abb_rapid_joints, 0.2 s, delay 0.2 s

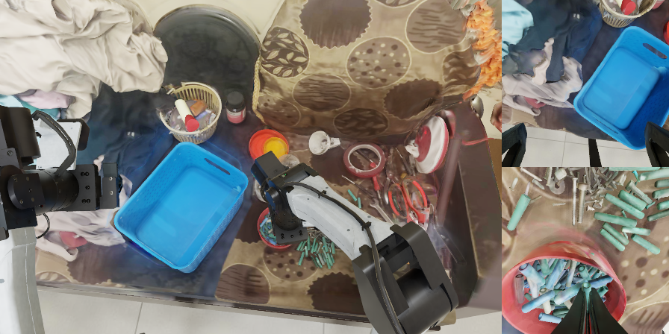R joints 31 105 70 -57 0 112, 271 -65 48, -3 -1 -100, -99 -16 3, 5. L joints 13 77 99 -84 6 11, 273 279 316, 48 1 -88, 2 -100 0, 98. Camera 27 3 858, 45 1 -89, 0 -100 -2
T_ROB_R: MoveAbsJ [31.4,105.2,70.4,-56.8,-0.2,112.3], vmax, fine, tool0;
T_ROB_R: g_MoveTo 5.0;
T_ROB_L: MoveAbsJ [13.5,76.6,98.7,-84.2,6.1,10.8], vmax, fine, tool0;
T_ROB_L: g_MoveTo 98.2;

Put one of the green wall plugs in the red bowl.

T_ROB_R: MoveAbsJ [31.5,104.7,71.1,-57.3,-0.4,111.9], vmax, fine, tool0;
T_ROB_R: g_MoveTo 21.6;
